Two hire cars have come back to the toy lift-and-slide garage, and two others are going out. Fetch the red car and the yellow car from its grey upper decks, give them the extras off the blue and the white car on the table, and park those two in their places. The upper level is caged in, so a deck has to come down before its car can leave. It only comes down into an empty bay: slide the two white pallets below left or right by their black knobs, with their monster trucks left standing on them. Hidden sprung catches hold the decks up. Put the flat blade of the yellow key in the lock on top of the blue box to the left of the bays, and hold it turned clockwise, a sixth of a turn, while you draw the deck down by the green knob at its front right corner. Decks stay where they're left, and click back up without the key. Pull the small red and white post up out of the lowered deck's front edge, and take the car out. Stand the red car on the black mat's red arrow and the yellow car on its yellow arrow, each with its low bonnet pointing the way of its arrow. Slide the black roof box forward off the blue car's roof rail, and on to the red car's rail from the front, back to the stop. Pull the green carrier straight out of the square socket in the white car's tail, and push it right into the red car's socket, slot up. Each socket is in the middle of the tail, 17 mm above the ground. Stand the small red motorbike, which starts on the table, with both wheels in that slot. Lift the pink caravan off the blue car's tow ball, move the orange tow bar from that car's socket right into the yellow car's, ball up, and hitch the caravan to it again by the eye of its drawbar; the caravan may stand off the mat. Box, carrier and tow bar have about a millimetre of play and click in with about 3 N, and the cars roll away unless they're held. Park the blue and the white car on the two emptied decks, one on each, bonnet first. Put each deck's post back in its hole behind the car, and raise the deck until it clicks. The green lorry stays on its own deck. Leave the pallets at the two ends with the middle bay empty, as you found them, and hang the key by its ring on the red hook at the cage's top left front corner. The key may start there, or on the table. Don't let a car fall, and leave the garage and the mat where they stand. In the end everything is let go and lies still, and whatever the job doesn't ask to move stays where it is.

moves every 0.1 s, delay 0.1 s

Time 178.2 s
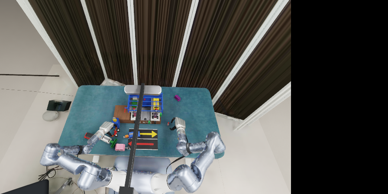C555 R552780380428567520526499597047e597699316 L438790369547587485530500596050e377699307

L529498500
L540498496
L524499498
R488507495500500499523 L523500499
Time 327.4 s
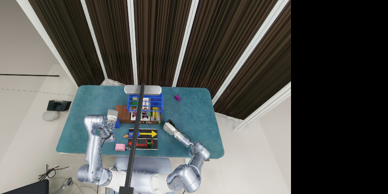C555 R555798394526570566407500537011e584729313 L436784394500600500504500600012e436680342

R500508499
R500508499
R500507499
R499504499
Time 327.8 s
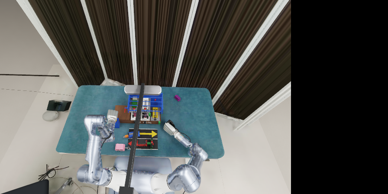C555 R556801395527570566407500538011e582732312 L436784394500600500504500600012e436680342

R499502499
hold
R499501498
R498501498
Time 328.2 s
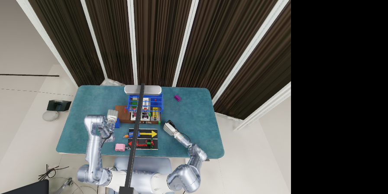C555 R556801395527570566407500538011e582734312 L436784394500600500504500600012e436680342

R498501499
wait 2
R499500499499500500521 L500500501500500500519
R499500499499500500521 L500500501500500500519
R500499500500500500511 L500500500500500500512
R501499501 L501501500500500500505
hold
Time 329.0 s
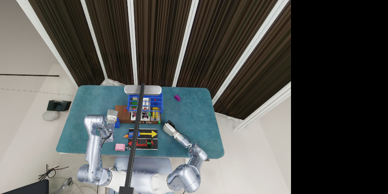C555 R555802394527571565407500538021e582733312 L435784394500600500504500600019e436680342

L502500500
L503500500
L503500501500500492500
L503500501500500485500
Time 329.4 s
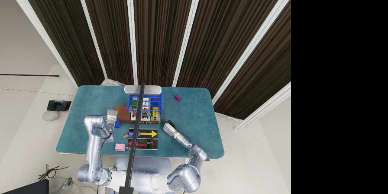C555 R555802394527571566407500538021e582733312 L435784394502600500503500600019e434680342

R499497498 L500500500500501483500
R498494495 L502500500500502482500
R497489491 L502500500500501482500
R497486488 L502499501500501483500
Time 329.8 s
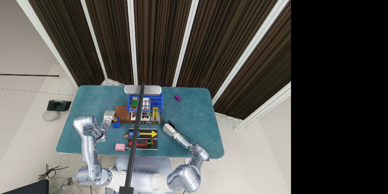C555 R554800392527570566407500538021e584731312 L435784394527596499503500600019e421680340

R498490492 L502499501500501490500
R500496498 L502499502501501490500
L505498502501501484500
L500499501501501483500
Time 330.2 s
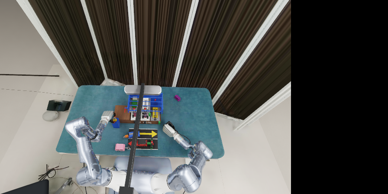C555 R553797390526571566407499538021e588726313 L435784394546589498503500600019e410683337

L501500501501502483500
L502500500501502483500
L502500499500502483500
L502500500500501483500
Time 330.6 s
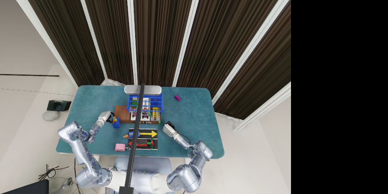C555 R553797390526571566407500538021e588726313 L435784394568574498503500600019e400689333

L501501500501501484500
L502501499501502483500
L502500500501502483500
L502500500501502484500
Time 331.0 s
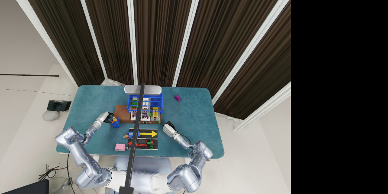C555 R553797390527571566407500538021e588726313 L434784394585553498502501600019e394699329

L503500499501501483500
L503501499501501491477
L503501499501501498477
L503499501501501500492
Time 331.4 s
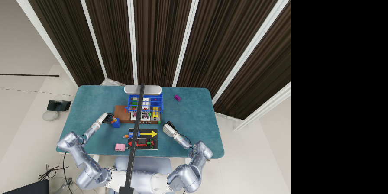C555 R553797390527571566407500538021e588726313 L435785394593538497503500600012e392707326

L503499501500501500492
L502499501500501500492
L502496501
L502493501
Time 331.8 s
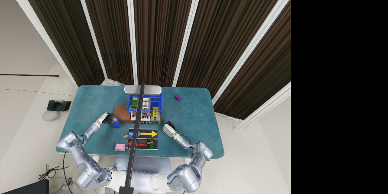C555 R553797390527571566407500538021e588726313 L435785394593537497503500600012e392707326

L503489501
L503488501
L503489501
L503493501
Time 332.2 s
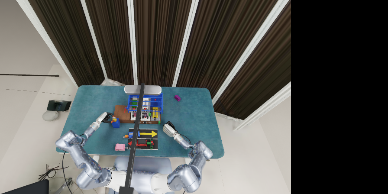C555 R553797390527571566407500538021e588726313 L434782394593538497503500600012e392704326

L503493502
L503491502
L503490502
L503490502
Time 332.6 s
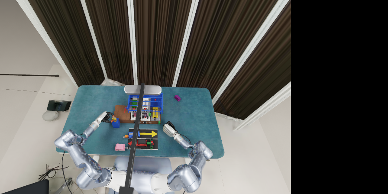C555 R553797390527571566407500538021e588726313 L435779394593538497503501600012e391702326

L503493502
L502495502
L502497501
L503497501
